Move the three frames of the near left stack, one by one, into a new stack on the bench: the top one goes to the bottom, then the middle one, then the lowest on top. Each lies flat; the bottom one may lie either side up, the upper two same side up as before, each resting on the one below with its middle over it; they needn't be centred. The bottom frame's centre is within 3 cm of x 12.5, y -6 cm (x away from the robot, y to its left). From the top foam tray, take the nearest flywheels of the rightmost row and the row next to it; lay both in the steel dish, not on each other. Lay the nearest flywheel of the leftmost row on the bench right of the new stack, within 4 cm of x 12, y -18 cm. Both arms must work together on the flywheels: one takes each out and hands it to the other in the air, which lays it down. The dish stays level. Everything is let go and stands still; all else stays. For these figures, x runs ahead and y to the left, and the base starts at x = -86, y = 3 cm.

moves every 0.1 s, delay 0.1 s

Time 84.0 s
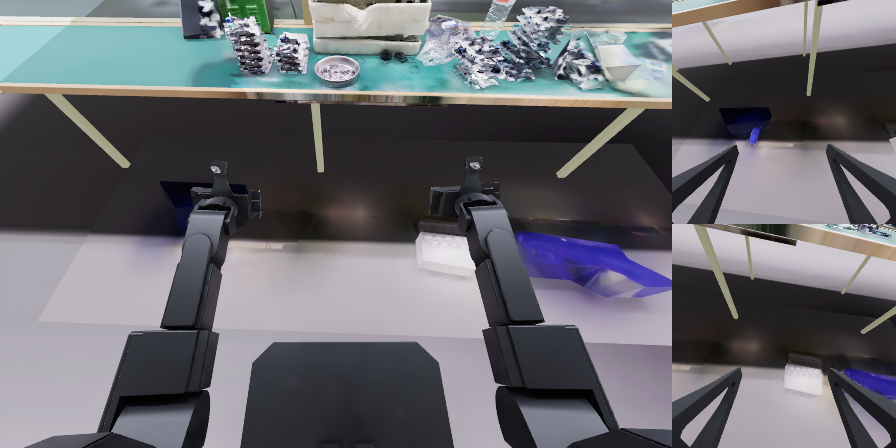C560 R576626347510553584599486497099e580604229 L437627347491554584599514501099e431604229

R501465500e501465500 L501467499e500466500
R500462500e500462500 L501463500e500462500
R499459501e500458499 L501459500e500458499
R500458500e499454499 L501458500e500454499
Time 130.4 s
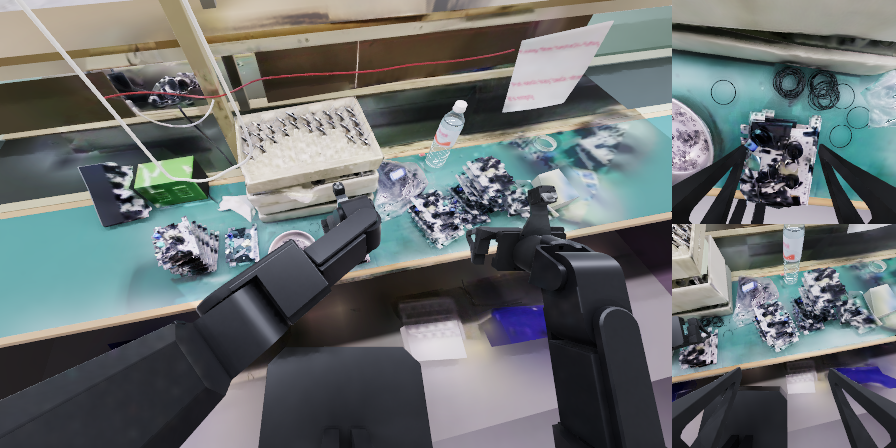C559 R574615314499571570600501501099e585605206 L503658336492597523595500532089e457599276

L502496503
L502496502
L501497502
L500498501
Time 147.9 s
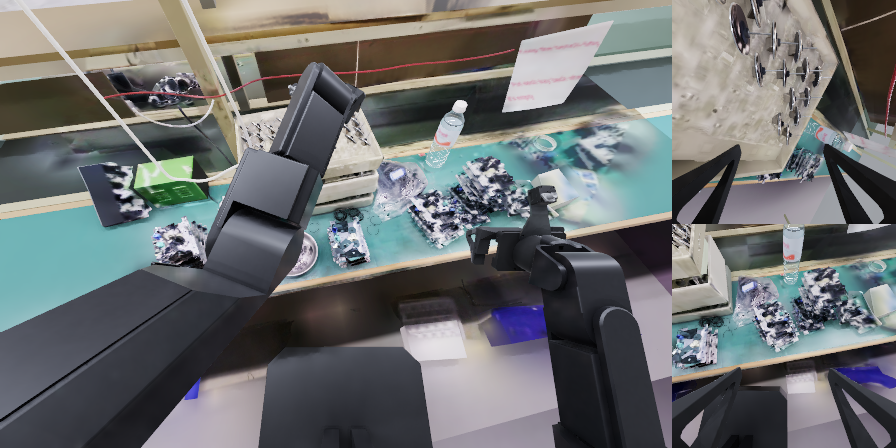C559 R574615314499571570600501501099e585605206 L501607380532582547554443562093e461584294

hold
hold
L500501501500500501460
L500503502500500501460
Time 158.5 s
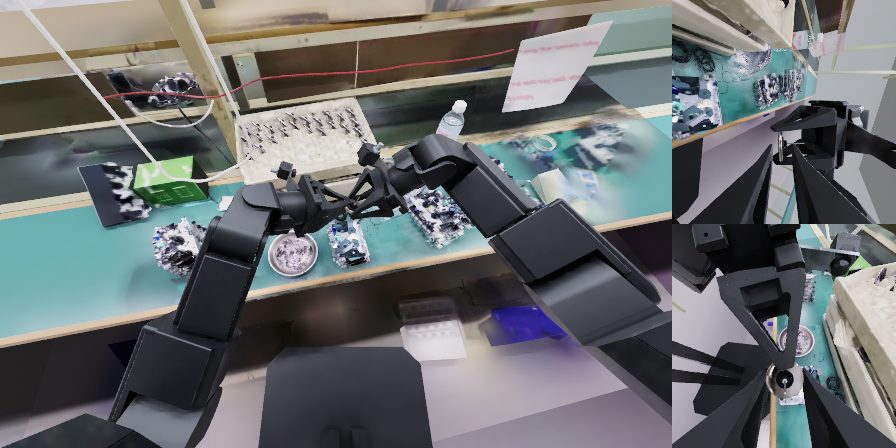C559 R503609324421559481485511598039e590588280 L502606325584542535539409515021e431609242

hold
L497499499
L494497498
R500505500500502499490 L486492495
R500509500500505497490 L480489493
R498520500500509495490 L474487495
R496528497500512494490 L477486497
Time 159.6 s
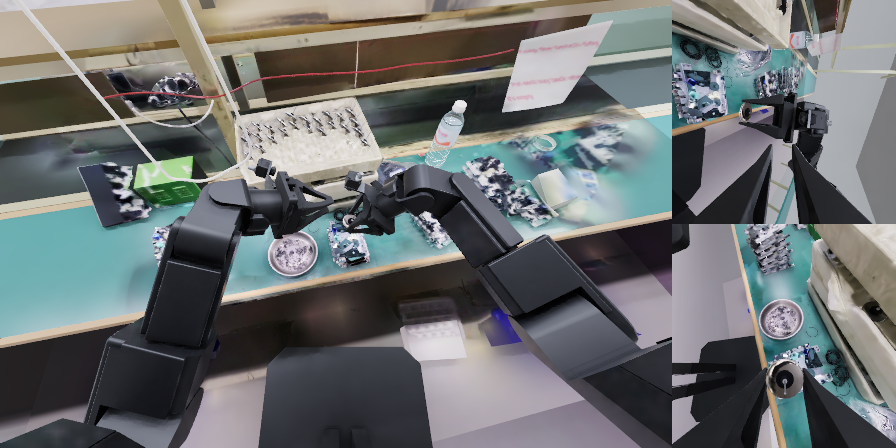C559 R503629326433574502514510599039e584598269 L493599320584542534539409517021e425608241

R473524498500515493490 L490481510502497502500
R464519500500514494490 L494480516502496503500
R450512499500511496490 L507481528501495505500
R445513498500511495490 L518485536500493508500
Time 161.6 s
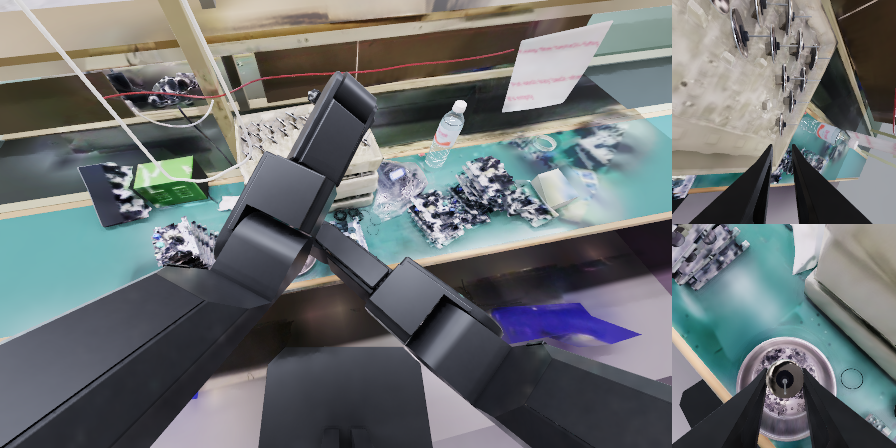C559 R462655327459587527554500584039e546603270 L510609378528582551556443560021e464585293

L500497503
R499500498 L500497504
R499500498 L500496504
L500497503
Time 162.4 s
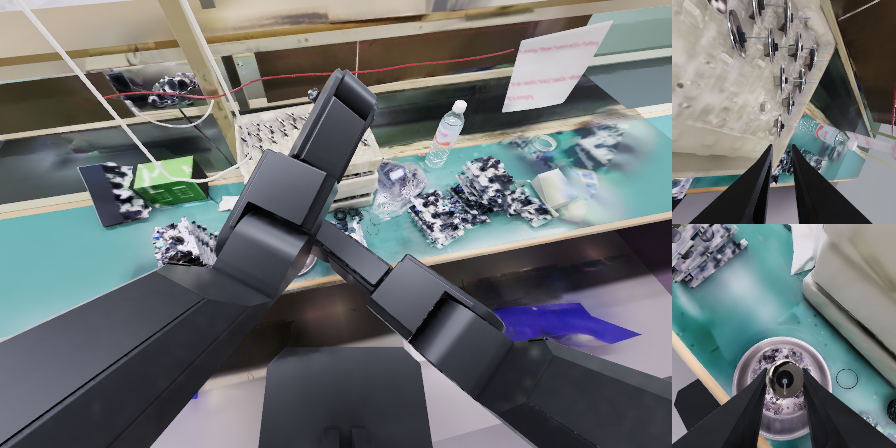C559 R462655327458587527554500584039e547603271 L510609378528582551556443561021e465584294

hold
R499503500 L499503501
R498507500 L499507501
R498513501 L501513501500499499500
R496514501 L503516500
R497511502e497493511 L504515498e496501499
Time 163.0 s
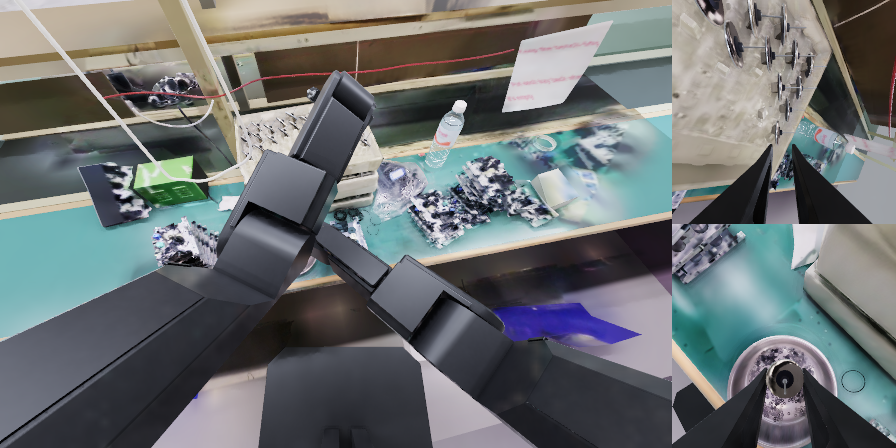C559 R463659327458587526554500584039e547603271 L510609381527580554555441559021e465584294

R494505503e497492512 L503516498e494499501
R495502504 L498514501
R499504505 L497513502
R498505502 L498510503
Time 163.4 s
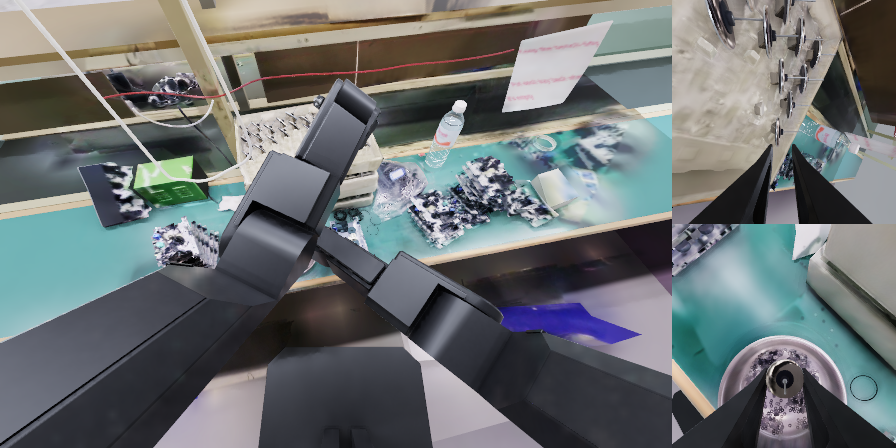C559 R462663327459587526554500584039e546601274 L513614381529580552555442560021e466584294

R497501502 L499506502
R496500502 L499505503e492495506
R496502502e498494509 L500505504e491494506
R497502501e498493510 L495504505502501503500
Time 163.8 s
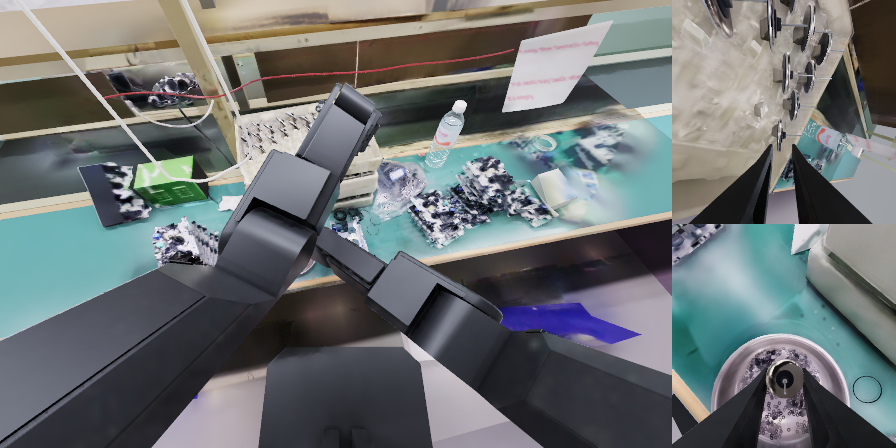C559 R462664328458587527555501583039e546601274 L516616381531580551554441560021e465583295

R499502501 L491504503
R499501500 L493505500
L495504499
L495504499
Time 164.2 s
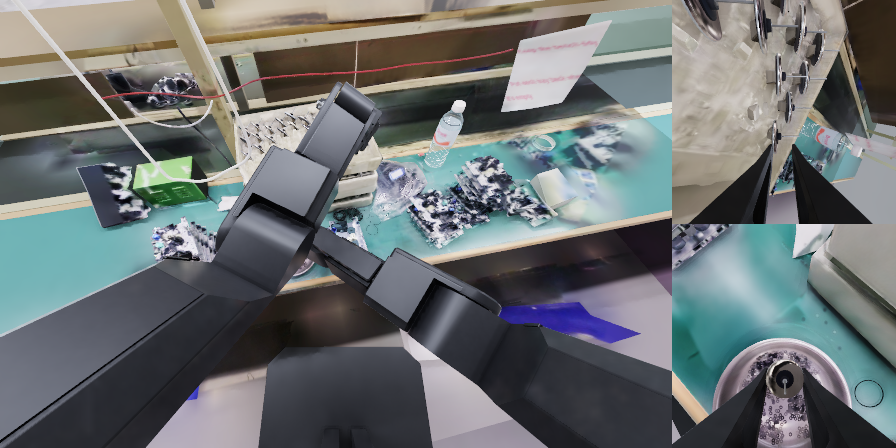C559 R461664328458587527554500584039e545600276 L515616382530580552554441560021e465582295

L495504499
L496504499
L498503499
hold
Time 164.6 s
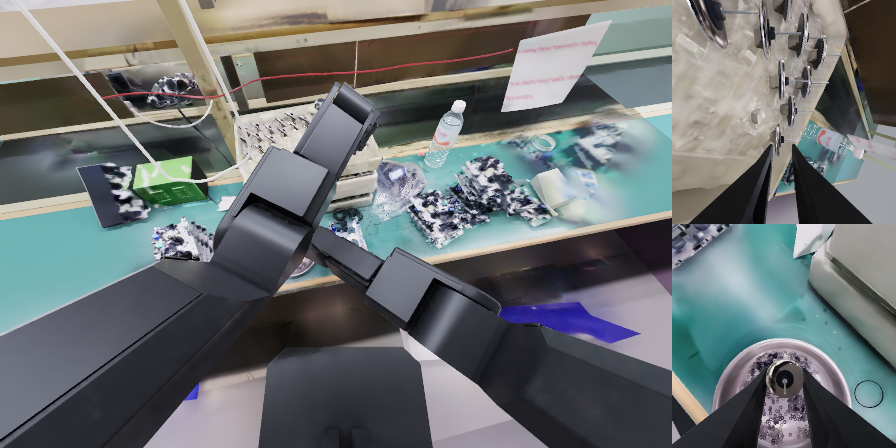C559 R461664328458587527554500584039e545600276 L513616383529580553554441560021e464582295

hold
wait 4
R501501501499500500514 L500500499499500500479
R501501501499500500514 L500500499499500500479
R502498501500501499512 L499499499500500500491
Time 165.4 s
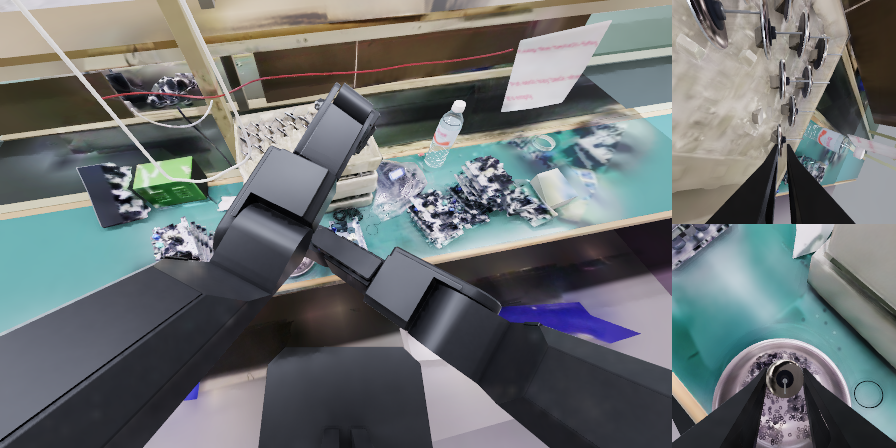C559 R461664327458587526553501585049e545600276 L513617382529580552555441560004e464582295

R503495500 L498499498
R502483499 L498493499
R502472498e515500502 L498489500e491494506
R511463499502500503500e526501500 L499480501e490491508
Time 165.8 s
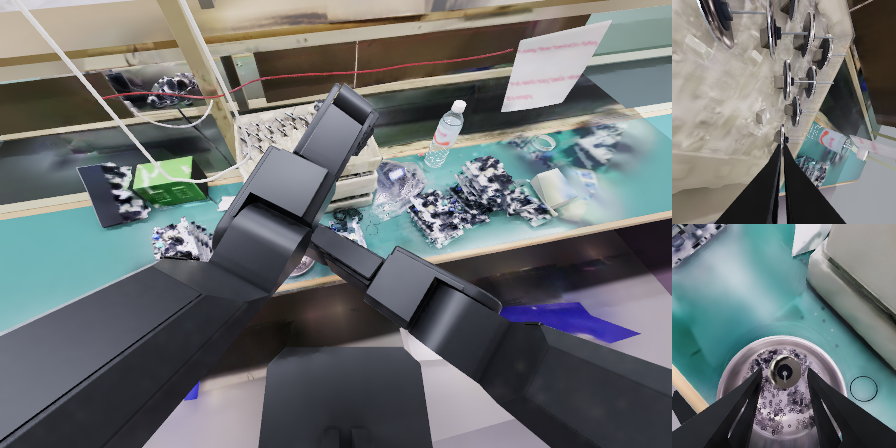C559 R462661327460588525555501584051e547599277 L513617382529581551554442561003e463582296

R520463496502498502500 L497474502
R534464498502499503500 L498466498503501499498
R542468496502500503500 L497459495505502497498
R551473493502500503500 L491459484507506494498
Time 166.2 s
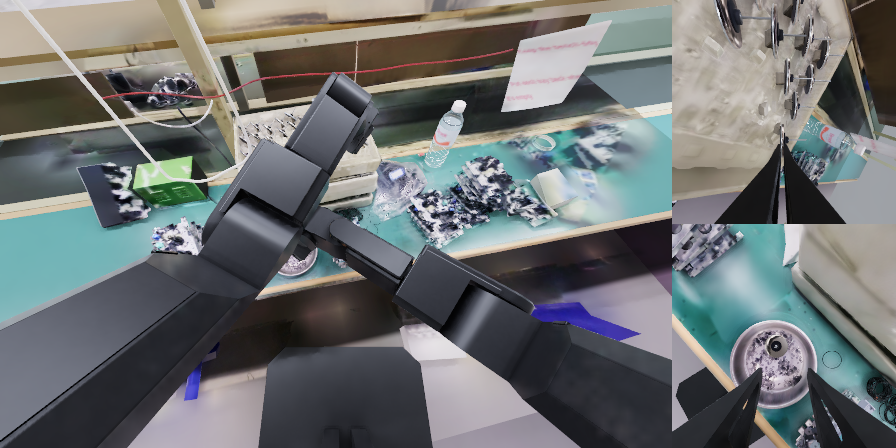C559 R474648327460588526553499585051e562599276 L511610379529582549555444562003e457582296

R553476491501499503500 L486465472507508492498
R552472495501495506500 L479475459508510491498
R551468499501491509500 L480482451507512489498
R554467505502487510500 L484485447509513488498
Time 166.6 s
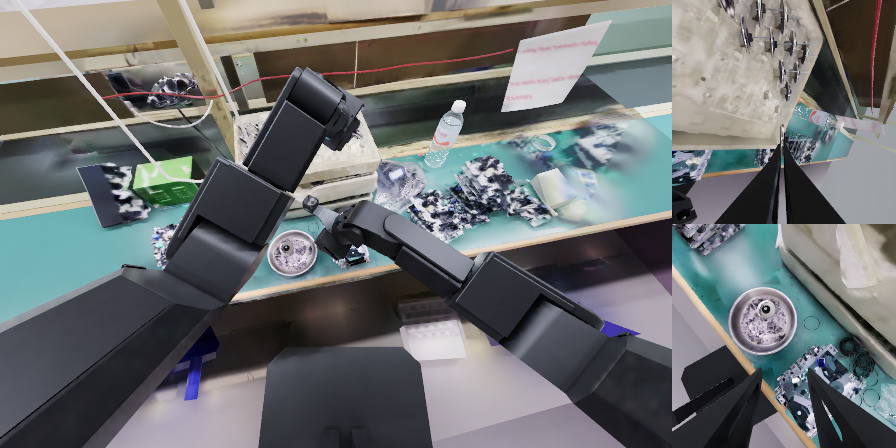C559 R491642323454586521547504588051e580597272 L505602368542576550555435552003e445587291

R555466509502485511500 L488486448510514487498
R553462517503485511500 L494495443508515485498
R551461518504485511500 L492501444508514485498
R539460515502485510500 L493505444507514485498
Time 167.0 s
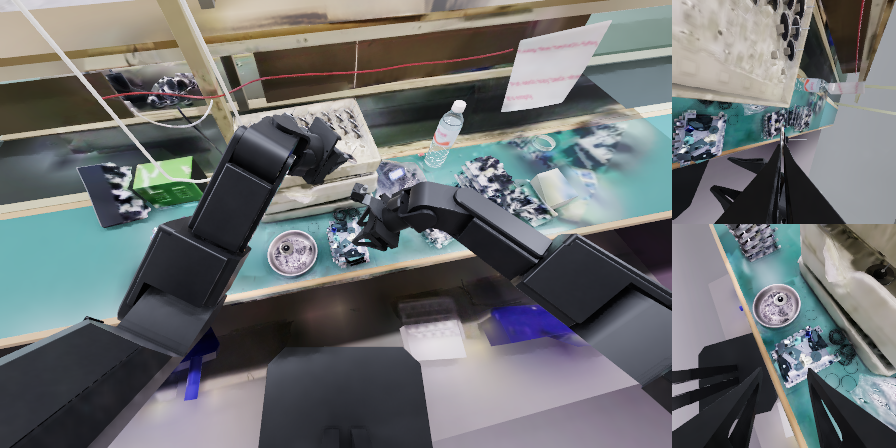C559 R512628323433574504519511598051e601585274 L501601345568558545549419531003e428598270

R529457512501486510500 L494506445507513486498
R510449512502486510500e507476519 L498506456505510490498
R500446507502485509500 L503505464504507492498
R492455506503488508500 L506500480503504495498
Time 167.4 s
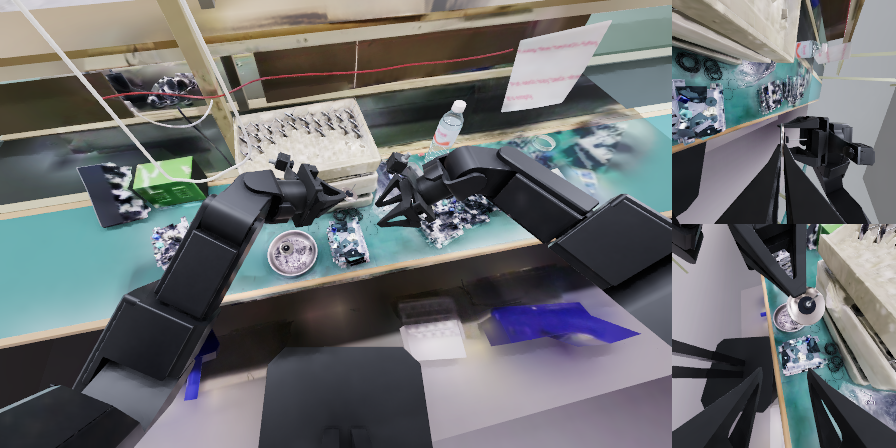C559 R518610325423563487495514599051e608575280 L501606327582544536541410517003e421604252

R489465504502491506500 L506500488
R490485497500494503500 L503496496
R489495497501496501500 L503495497
R491497497 L503495497
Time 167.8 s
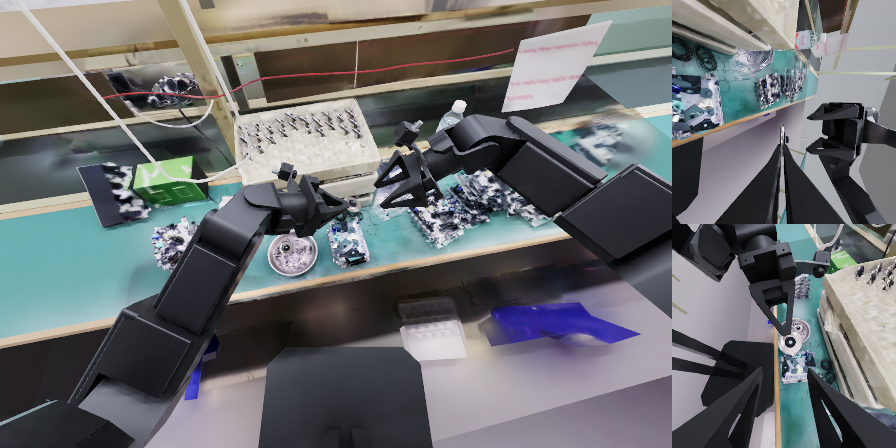C559 R516602326421559482487513598051e607570285 L502607325583543535540410517003e420605248

R493497498 L503495496
R496496499 L503495496
R496496499 L503495496
R495496499 L502496498
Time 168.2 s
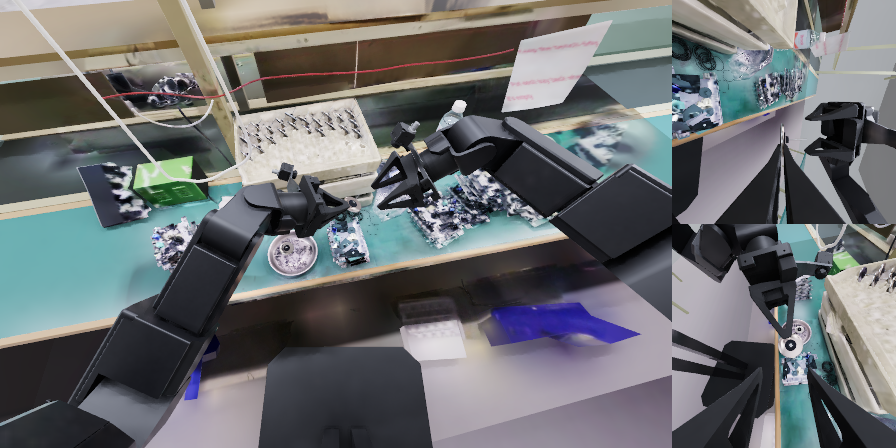C559 R515602326421559482487513598051e606571285 L502606324584543535539409516003e420605248

R495496499 L500497499
R496497499
R498498499
R499498499
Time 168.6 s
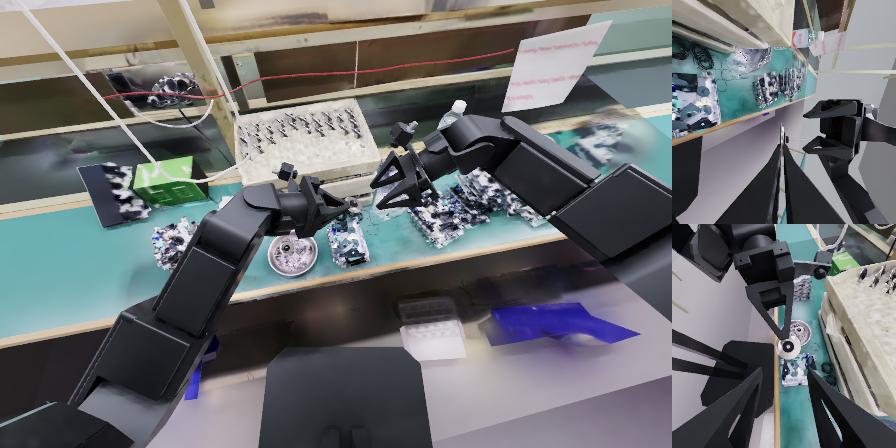C559 R514602326421559481486512598051e606571286 L502606324584542535539409516003e420605248

R499498499
R499498500
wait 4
R496502500500500500515
R492504500500500500515
R485508500499500501508
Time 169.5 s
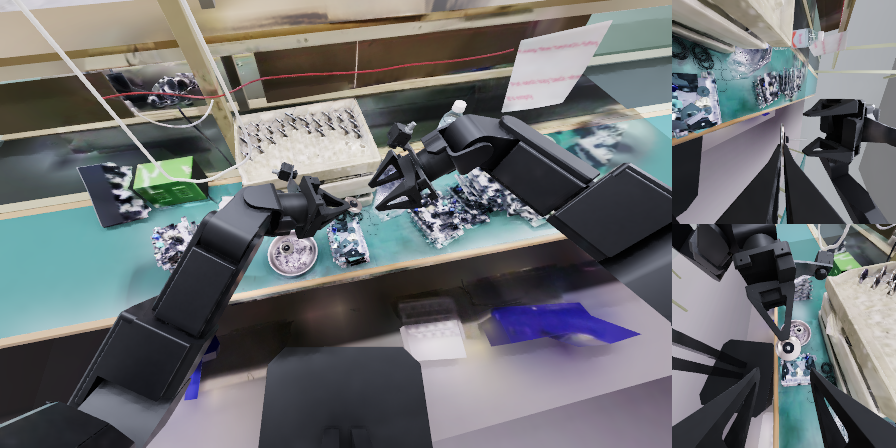C559 R513602326422559481485511598065e604571286 L502606324584542535539409516003e420605248

R484512500
R486512500
R491512499
R494513498
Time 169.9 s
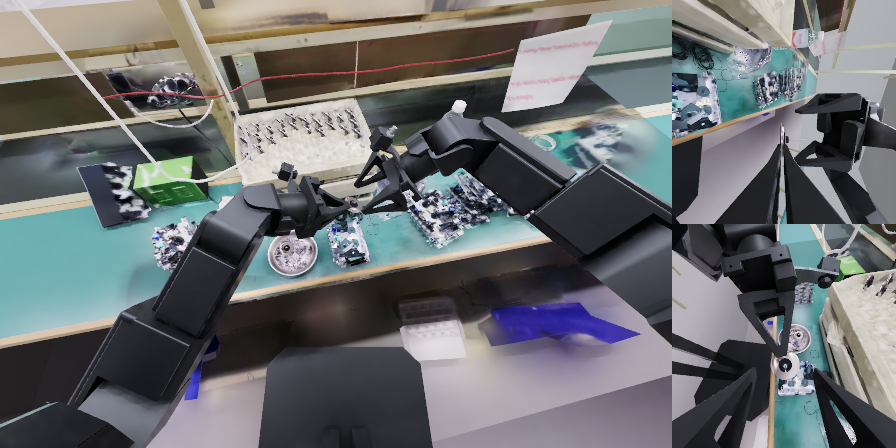C559 R506604326422560481483509598065e600574288 L502606324584542535539409516003e420605248

R495513497497502500500
R495512497498502500500
R496510497
R496509497497502501500
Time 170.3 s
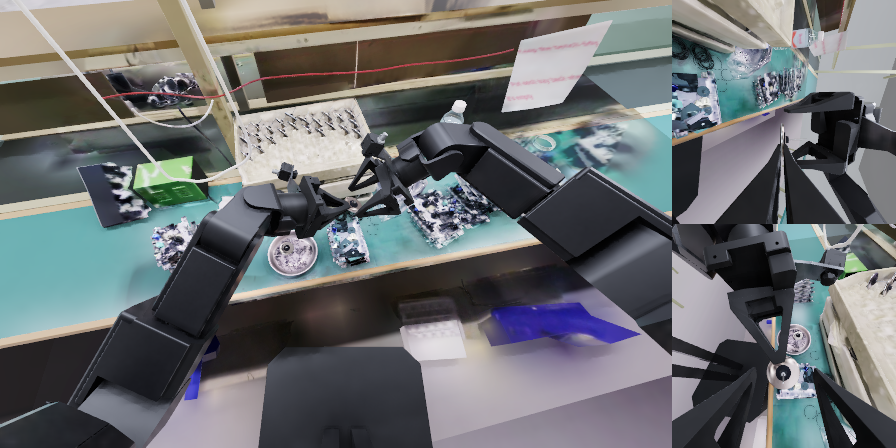C559 R504606326422560481483509598065e598575288 L502606324584542535539409516003e420605248

R496509497497501501500
R497510497
R500509498498502500500
R502507498498502500500
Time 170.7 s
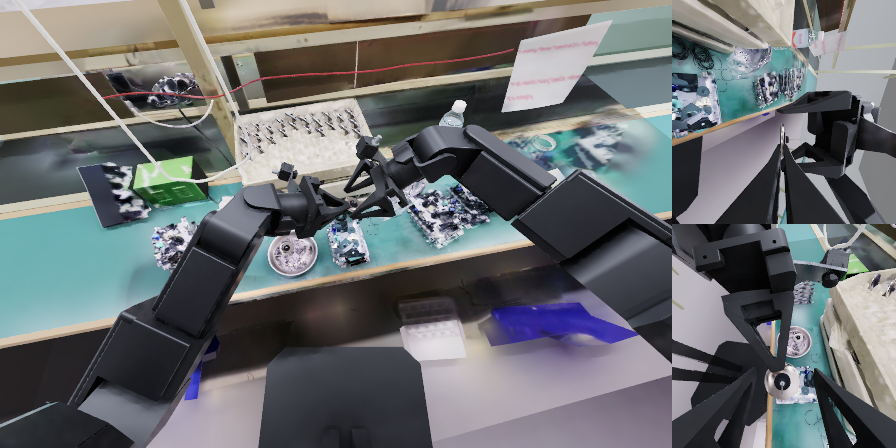C559 R502607326422559481483509598065e597576288 L502606324584542535539409516003e420605248

R502506498
R502505498
R502505498
R502505498
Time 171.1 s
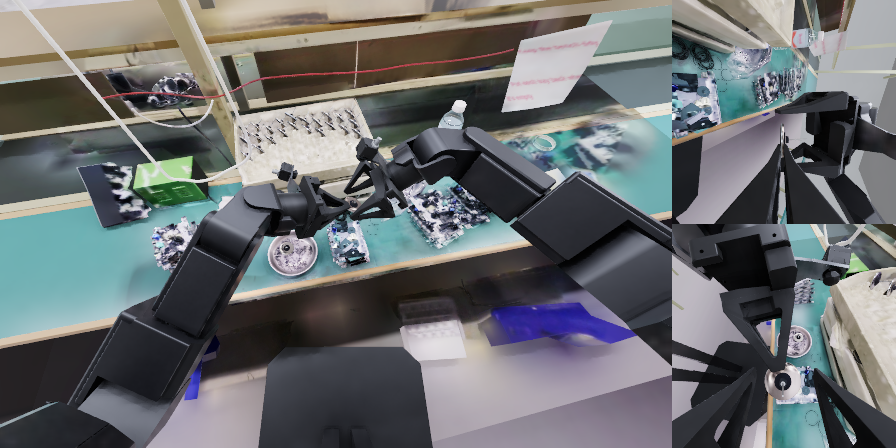C559 R502608325422559481484510598065e596577288 L502606324584542535539409516003e420605248

R502503499
R501501501
hold
R501500500499501500463
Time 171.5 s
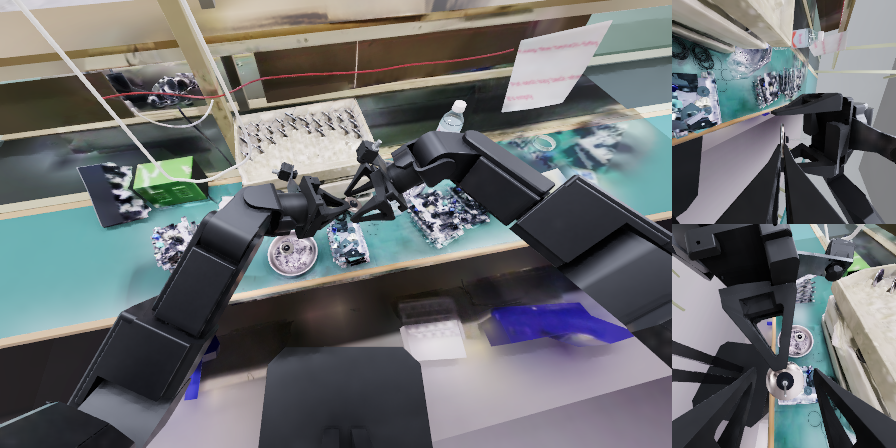C559 R502609325422559481484511598065e596578287 L502606324584542535539409516003e420605248

R500500500499500500463
R501499499500500500476
R501500500500500500490
R500500500500500500490
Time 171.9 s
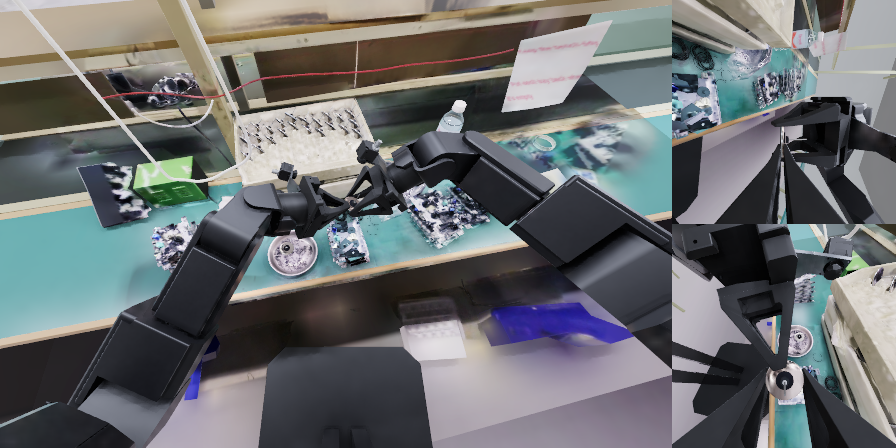C559 R502609325421559481485511598039e596578287 L502606324583542535539409516003e420605248

R500499500500500500490
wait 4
L500500500500500500517
L500500500500500500517
L500500500500500500514
hold
hold
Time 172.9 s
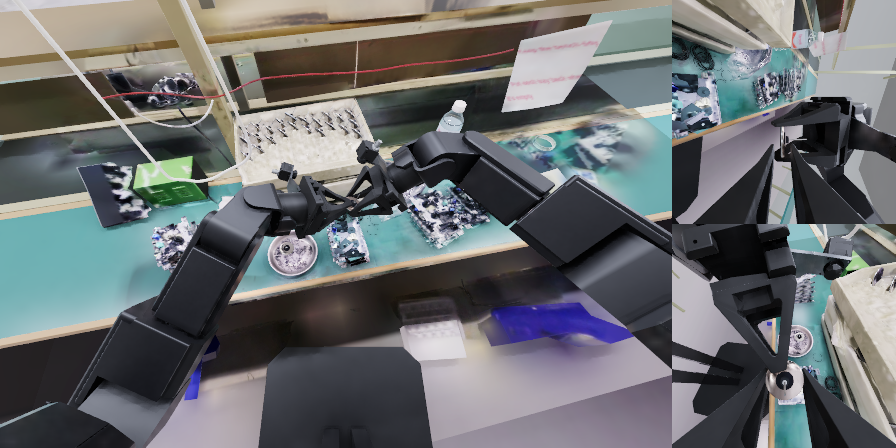C559 R502609325421559481485511598039e596578287 L502606324583542535539409516018e420605247

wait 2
L497498499
L493496498
R499505500500502498490 L483491494500500501500
R499510500500504497490 L473488492501499503500
R499523498500509494490 L459486492502498509500
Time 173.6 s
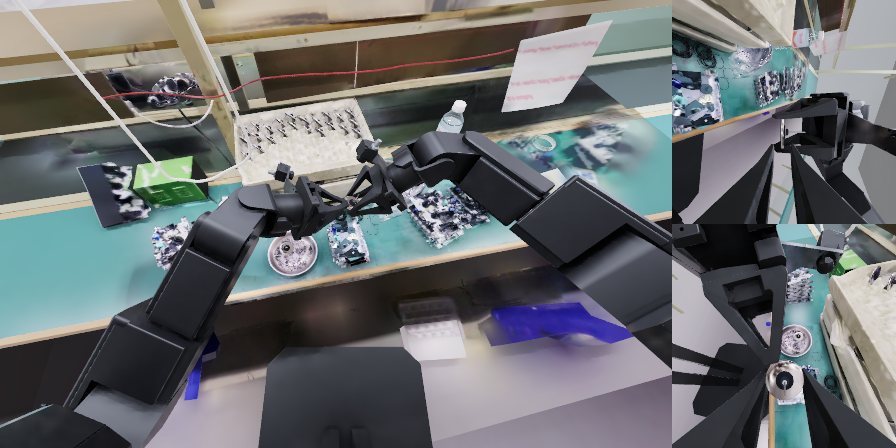C559 R502610326422560483487511599039e597578286 L499605322583543535540410516018e417604246

R498531496500513492490 L453485491503498513500
R496537493500515491490 L446482494505498518500
R494538493501516490490 L442481497505497522500
R487535493500516491490 L443477505506497523500
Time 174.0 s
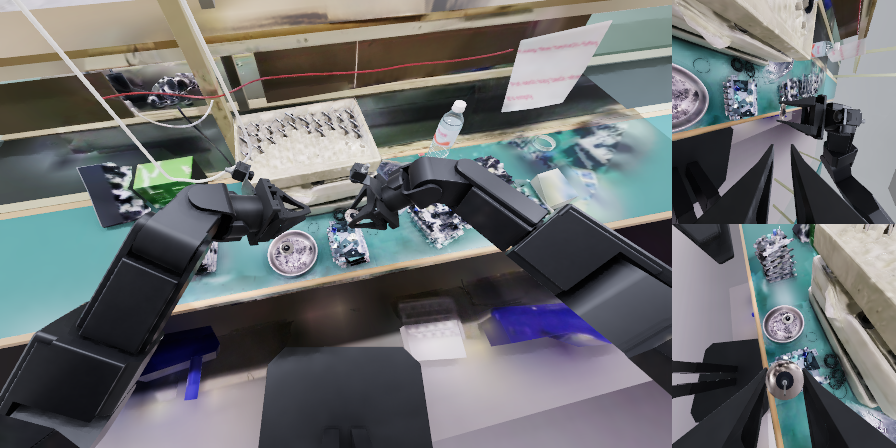C559 R504625327430571500511511599039e596585279 L479603318571560538557420520018e403596245

R480533491500515491490 L448472513508499523500e461457524
R468527491501514492490 L450472519506499523500e466454530
R458523488500514492490 L452474522504498523500
R448518486500513493490 L451473529505497524500
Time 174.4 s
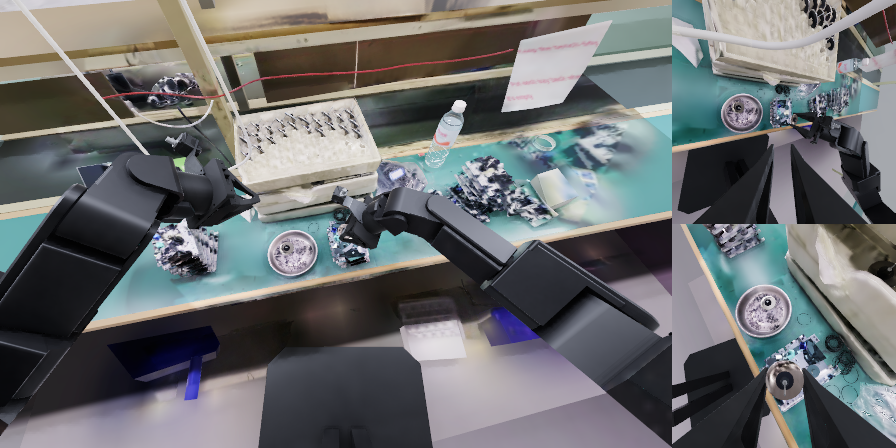C559 R497641327447583519541504591039e585596271 L455595323543579544582445519018e386577253

R442518483500511494490 L453476529503496522500
R449520485499508495490 L462485537498493515500
R458525488498506495490 L468493547495490510500
R474528494499503496490 L476500558492487504500
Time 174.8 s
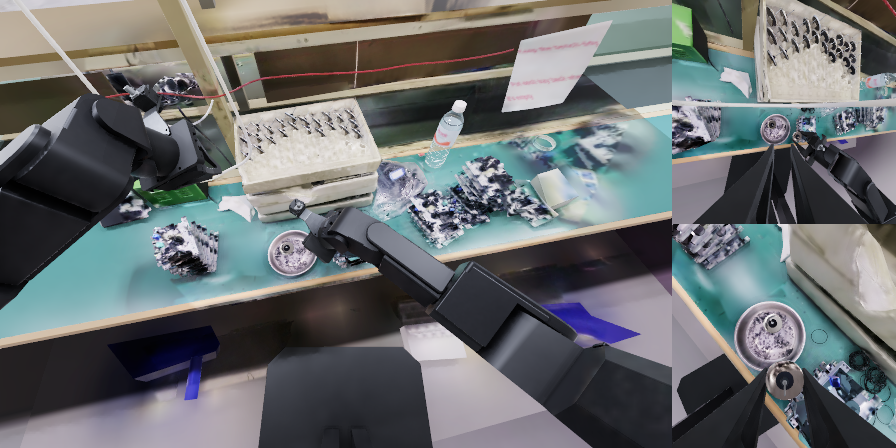C559 R478647323457586528553499585039e568603269 L440588334520587545590466525018e381561266

R479528494 L485504562489486499500
R489522495 L494512558489483495500
R493516496 L496518551491481494500
R494506498 L502529538493480493500
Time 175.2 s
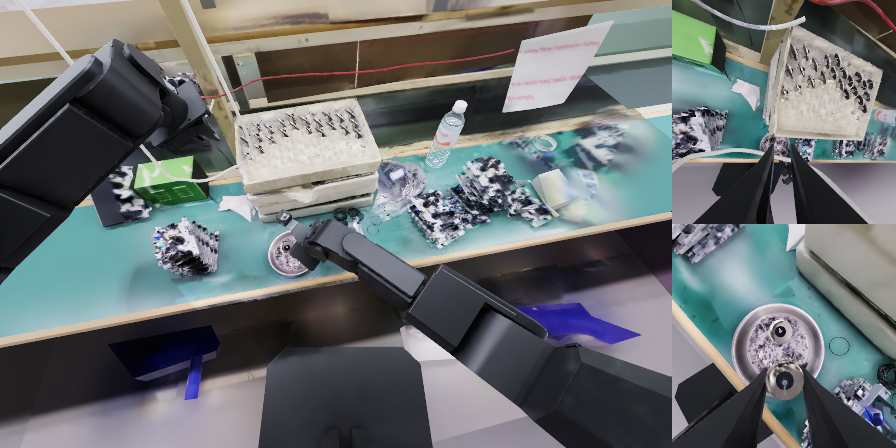C559 R474655322458587527554500584039e561604269 L437593354516592537582467547018e389560279

R495503497 L507533531495478491500
R495500498 L509531523496481491500
R496500498 L508537515495485492500
R495500498 L504528509496490496500
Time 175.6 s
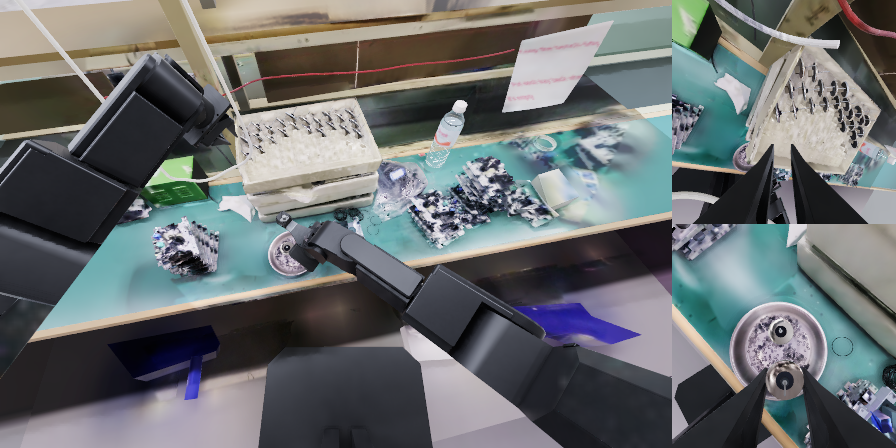C559 R473655322458587527554500584039e560604269 L440602364516591538566461564018e400568285

R496500498 L501517506497494497500
R496499499 L499506504
L498503502
L499502501
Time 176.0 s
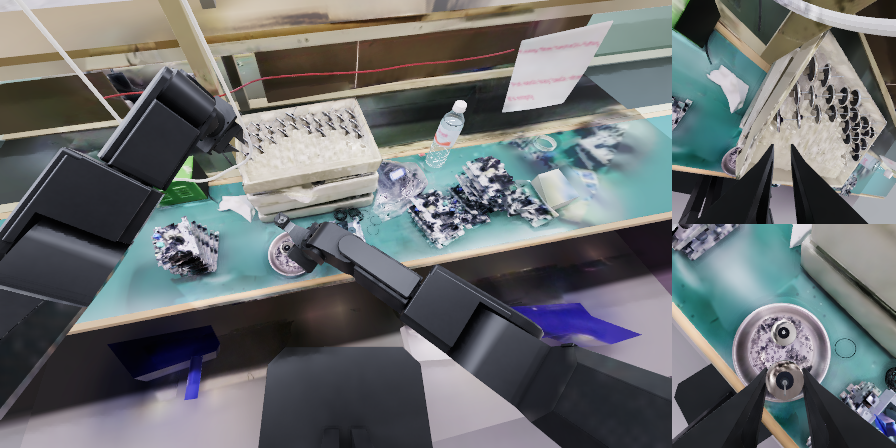C559 R472655321458587526554500584039e560604269 L441607366517591537560461569018e405572286

L500502501
hold
hold
hold
